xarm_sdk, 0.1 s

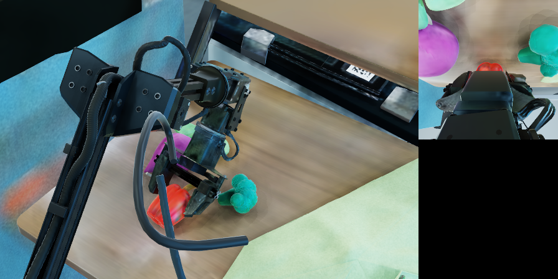R 313 71 30, -70 4 -71, -4 -100 -2, 51. Camera -109 -289 646, 59 43 -68, 59 -81 0
arm.set_servo_cartesian([313.2, 71.1, 30.0, -178.8, 44.4, -1.6])
arm.set_gripper_position(817)

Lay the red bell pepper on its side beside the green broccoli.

arm.set_gripper_position(850)
